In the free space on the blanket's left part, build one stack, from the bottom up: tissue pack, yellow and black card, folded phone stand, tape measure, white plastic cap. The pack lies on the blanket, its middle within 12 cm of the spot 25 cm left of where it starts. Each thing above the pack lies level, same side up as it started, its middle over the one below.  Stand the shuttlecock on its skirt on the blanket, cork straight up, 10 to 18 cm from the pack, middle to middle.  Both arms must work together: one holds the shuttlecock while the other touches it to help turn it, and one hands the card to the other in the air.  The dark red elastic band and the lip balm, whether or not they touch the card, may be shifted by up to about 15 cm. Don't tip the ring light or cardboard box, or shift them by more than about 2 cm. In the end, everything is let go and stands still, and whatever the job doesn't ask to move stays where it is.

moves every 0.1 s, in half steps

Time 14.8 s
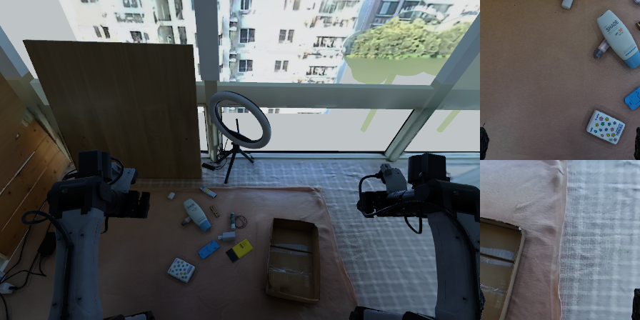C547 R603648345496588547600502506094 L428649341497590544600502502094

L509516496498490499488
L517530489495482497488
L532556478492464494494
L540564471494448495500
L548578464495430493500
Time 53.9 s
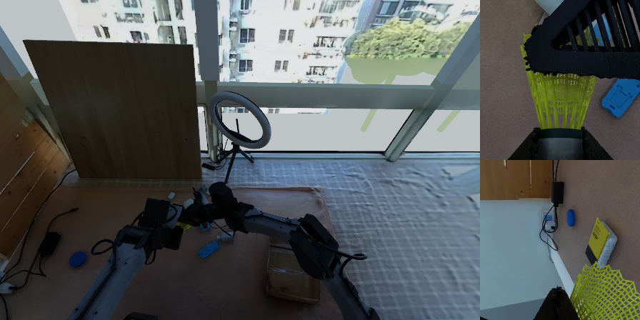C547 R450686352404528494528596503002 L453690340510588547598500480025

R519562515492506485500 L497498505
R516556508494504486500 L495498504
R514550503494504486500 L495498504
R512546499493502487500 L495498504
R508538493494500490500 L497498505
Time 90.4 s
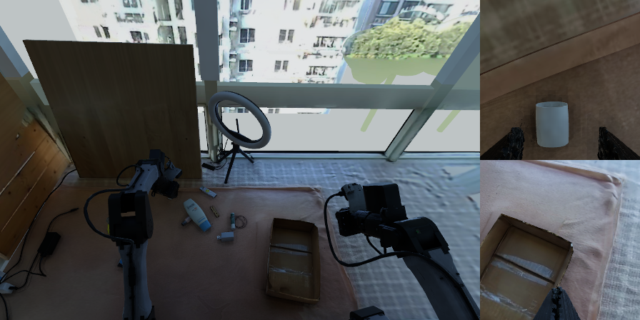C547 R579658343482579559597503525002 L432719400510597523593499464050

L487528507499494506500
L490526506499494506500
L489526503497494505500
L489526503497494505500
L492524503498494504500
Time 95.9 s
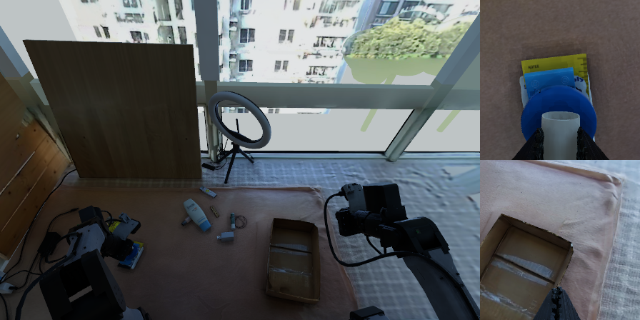C547 R579658343482579559597503525002 L409711335508597523594500467027

L500500500500500500523
L500500500500500500513
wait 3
L500480500
L500460500
L499422497507494499500
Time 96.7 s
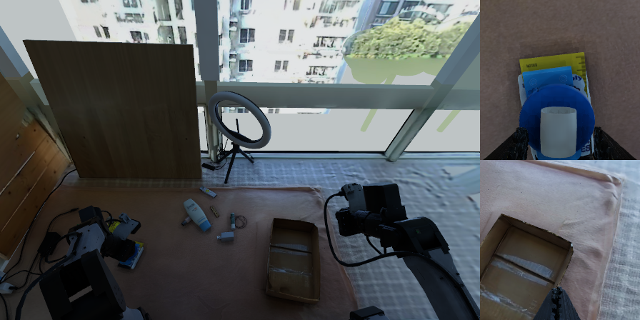C547 R579658343482579559597503525002 L409711334509597523594499467044

L497384494516488499500
L498348483533472497500
L502330470547460493500
L510338464549456488500
L515352467546458486500
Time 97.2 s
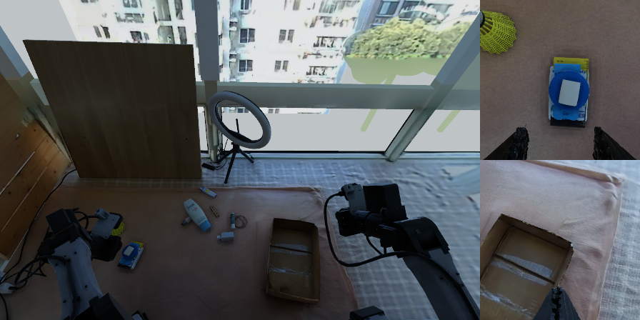C547 R579658343482579559597503525002 L406686329501589546599506486044

L517382480540466485500
L516402486532472485500
L514432494522482489500
L512450499515490492500
L510464503509494496500
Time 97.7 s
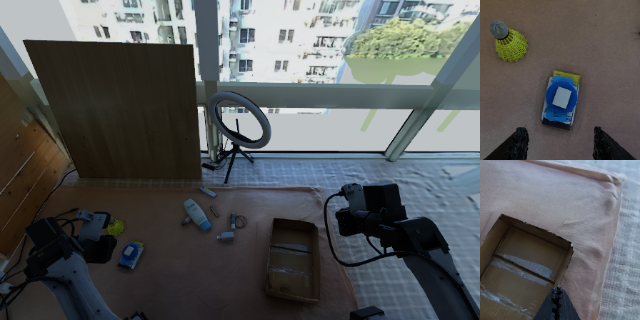C547 R579658343482579559597503525002 L408675326501582558600500499044

L506466501507494499500
L504466502506494501500
L504466502508496502500
L504470502508496502500
L504482502
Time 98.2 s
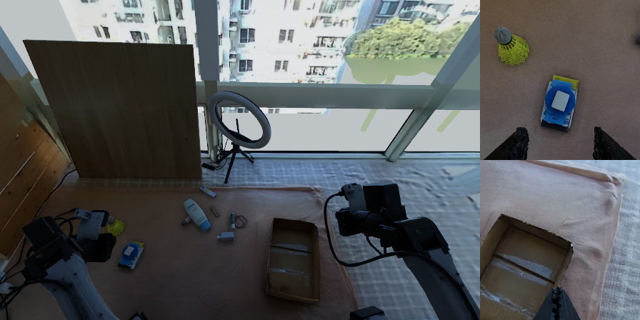C547 R579658343482579559597503525002 L408672326499580560600500501044

L502492501
hold
hold
hold
R500500500500500500540 L499502502499502502540
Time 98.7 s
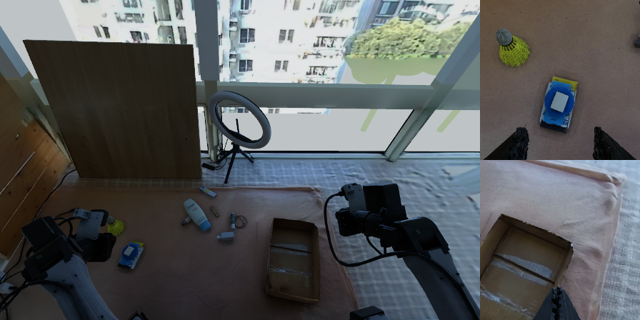C547 R579658343482579559597503525012 L408671326499580561600499502054

R500500500500500500540 L499502502499502502540
R500500500500500500540 L499500502499502502530
R500500500500500500540 L497500501499500502511
R500500500500500500540 L497502501499500502506
R500500500500500500523
